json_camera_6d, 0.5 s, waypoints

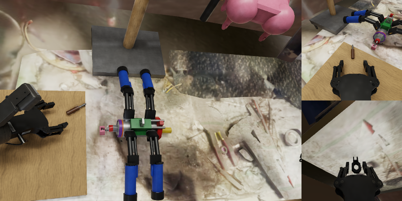R 566 211 867, -20 24 95, -85 -52 -5, 41. L -254 40 656, 51 -18 84, 60 77 -20, 62. Camera 707, 28 -44 -85
{"right": {"position": [0.566, 0.211, 0.867], "rotation": [-0.479, 0.821, -0.310, -0.855, -0.516, -0.049], "gripper": 0.041}, "left": {"position": [-0.254, 0.040, 0.656], "rotation": [0.618, -0.608, -0.498, 0.600, 0.774, -0.200], "gripper": 0.062}}

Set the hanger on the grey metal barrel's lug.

{"right": {"position": [0.566, 0.211, 0.868], "rotation": [-0.479, 0.821, -0.310, -0.855, -0.517, -0.049], "gripper": 0.000}, "left": {"position": [-0.254, 0.040, 0.656], "rotation": [0.618, -0.608, -0.499, 0.600, 0.774, -0.200], "gripper": 0.062}}
